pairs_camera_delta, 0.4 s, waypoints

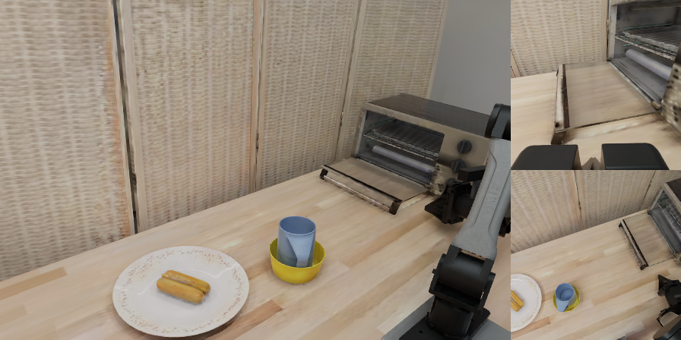R 463 105 1054, -46 -25 85, 89 -10 45, 0. Camera 557, 4 -91 -42

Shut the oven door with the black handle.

position x=-8 y=-1 z=+11 rotation rx=+2.4 ry=-2.7 rz=-2.4
